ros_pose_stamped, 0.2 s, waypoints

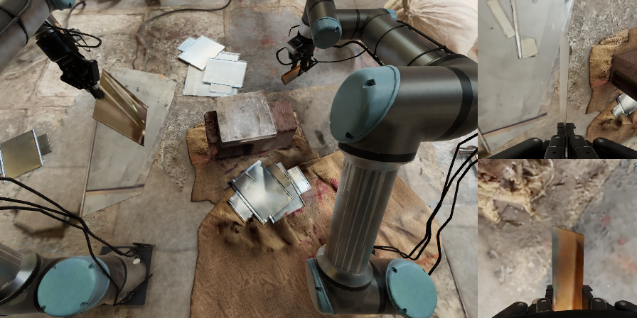R 762 -229 87, 1 0 -100, 78 63 0, 34. L 504 434 249, -47 -38 -80, 8 -92 39, 5. Camera 80 2 776, 38 1 -93, 1 -100 -1
right_pose: {position: {x: 0.7621, y: -0.2295, z: 0.0871}, orientation: {x: 0.433, y: 0.901, z: 0.001, w: 0.003}}
right_gripper: {position: 0.0342}
left_pose: {position: {x: 0.5041, y: 0.4338, z: 0.2491}, orientation: {x: 0.948, y: -0.013, z: -0.246, w: 0.204}}
left_gripper: {position: 0.0046}

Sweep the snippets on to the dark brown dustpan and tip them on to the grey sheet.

right_pose: {position: {x: 0.7621, y: -0.2295, z: 0.0601}, orientation: {x: 0.436, y: 0.900, z: 0.001, w: 0.003}}
right_gripper: {position: 0.0000}
left_pose: {position: {x: 0.4695, y: 0.3339, z: 0.2628}, orientation: {x: 0.963, y: 0.031, z: -0.252, w: 0.095}}
left_gripper: {position: 0.0000}
